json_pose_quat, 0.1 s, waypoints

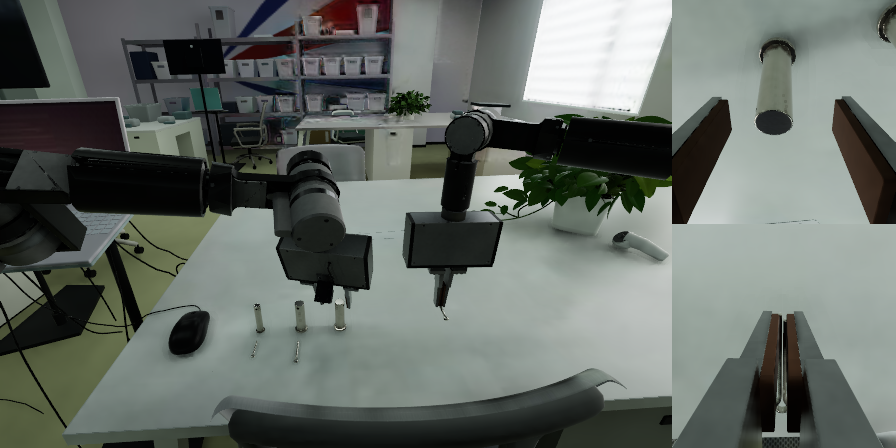R 593 -187 88, 2 1 -100, 0 -100 -1, 3. L 609 4 79, 35 -9 -93, 25 97 0, 44. Base. Camera 121 -1 458, 91 0 -42, -1 -100 -2
{"right": {"position": [0.593, -0.187, 0.088], "rotation": [0.003, -1.000, 0.001, -0.012], "gripper": 0.003}, "left": {"position": [0.609, 0.004, 0.079], "rotation": [0.182, 0.125, 0.975, -0.025], "gripper": 0.044}, "base": [0.000, 0.000, 0.000]}

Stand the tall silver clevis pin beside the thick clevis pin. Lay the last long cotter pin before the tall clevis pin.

{"right": {"position": [0.581, -0.084, 0.076], "rotation": [0.001, -0.999, 0.001, -0.044], "gripper": 0.000}, "left": {"position": [0.577, 0.068, 0.143], "rotation": [0.135, 0.098, 0.986, -0.014]}}
